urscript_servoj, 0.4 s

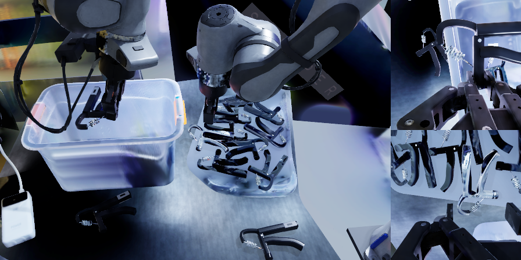R joints 17 9 33 -130 -34 143 4, 390 -63 154, 30 -3 -95, -91 29 -29, 66. L joints -44 -19 -9 -138 8 107 44, 263 186 273, 3 26 -97, 99 -15 -1, 17. Camera -319 49 725, 74 -7 -67, -9 -100 0
servoj([0.2960, 0.1655, 0.5817, -2.2743, -0.5929, 2.4981, 0.0753]) # right
rq_move(62) # right
servoj([-0.7659, -0.3291, -0.1637, -2.4004, 0.1372, 1.8758, 0.7713]) # left
rq_move(206) # left

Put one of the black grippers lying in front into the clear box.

servoj([0.3719, 0.3762, 0.4358, -2.2464, -0.9380, 2.6297, 0.3542]) # right
rq_move(63) # right
servoj([-0.6285, -0.2917, -0.0301, -2.4429, 0.2197, 1.9746, 0.8414]) # left
rq_move(254) # left
